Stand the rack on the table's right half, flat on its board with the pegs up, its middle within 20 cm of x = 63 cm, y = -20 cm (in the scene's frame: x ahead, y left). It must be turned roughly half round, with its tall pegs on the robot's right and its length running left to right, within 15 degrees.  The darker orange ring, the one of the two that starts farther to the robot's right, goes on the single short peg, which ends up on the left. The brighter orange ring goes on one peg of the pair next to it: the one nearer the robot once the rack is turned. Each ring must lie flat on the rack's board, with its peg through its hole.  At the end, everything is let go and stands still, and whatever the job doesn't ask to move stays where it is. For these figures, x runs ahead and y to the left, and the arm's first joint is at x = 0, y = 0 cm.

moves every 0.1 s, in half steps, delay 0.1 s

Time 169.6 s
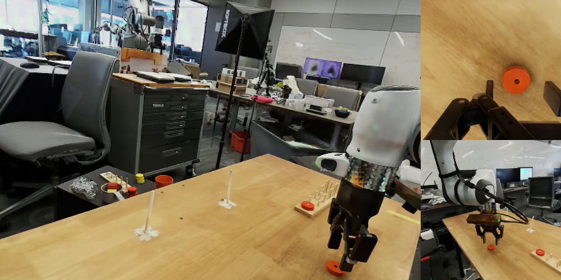C517 R580590364500600500493500400058e640432340

R498518498
R495522497
R493526496
R491532494
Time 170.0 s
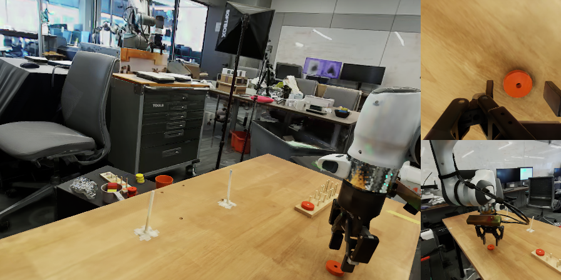C517 R580591364501600501493501400058e639432340

R491534496
R491530496
R488526497
R487520501
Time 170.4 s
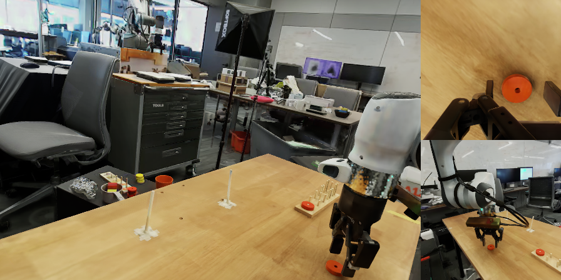C517 R581593363501600501493501400058e638433340

R485518501
R485516503
R485516503
R487516501
R491512502
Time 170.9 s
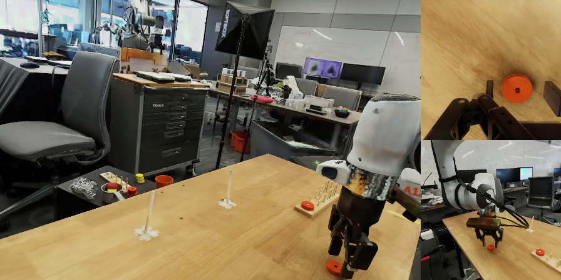C517 R580594363500600500493500400058e637434341

R496508501
hold
hold
R500496500
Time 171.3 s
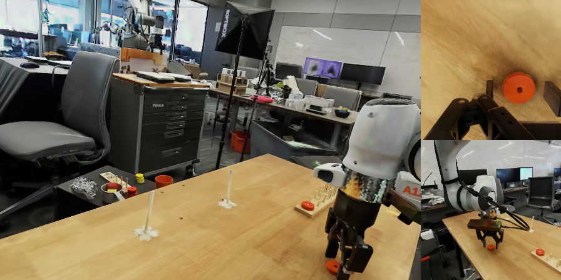C517 R579596364500600499493499400058e636436343

R502496500
R502496498
R502496498
R502496498
R502496498
R502496498
R502496498
R502496498
R502496498
R502496500
R502496500
R504496499
R504498499
R502498498
R502500498
